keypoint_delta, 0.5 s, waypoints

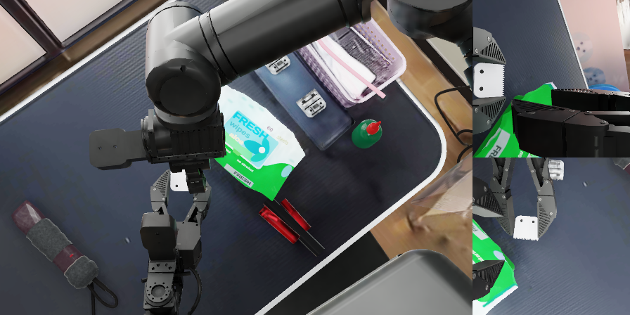R -68 834 149, -1 100 0, -10 0 99, 59. L -96 900 127, 0 57 82, 100 0 0, 45. Camera 960, 0 98 18, 100 0 0

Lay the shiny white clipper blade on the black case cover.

R482500491497501497503499507 L504500506489500501503500499
